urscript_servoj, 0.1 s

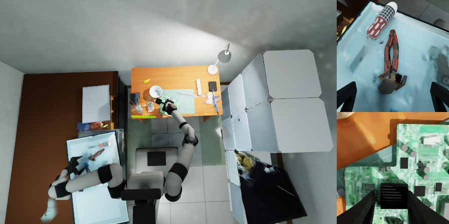R joints -51 22 -63 -62 18 38 -42, 535 -119 24, 11 26 -96, 91 -41 -1, 35. L joints -21 100 -91 -64 67 -73 -53, 122 502 114, 44 -58 -69, -80 -60 -1, 82. Camera 212 -131 1465, 19 -1 -98, -4 -100 0
servoj([-0.8938, 0.3840, -1.0931, -1.0767, 0.3091, 0.6578, -0.7403]) # right
rq_move(155) # right
servoj([-0.3656, 1.7408, -1.5833, -1.1234, 1.1671, -1.2701, -0.9279]) # left
rq_move(23) # left

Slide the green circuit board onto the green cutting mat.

servoj([-0.9236, 0.5042, -1.1638, -1.1489, 0.2714, 0.5148, -0.8095]) # right
rq_move(255) # right
rq_move(22) # left
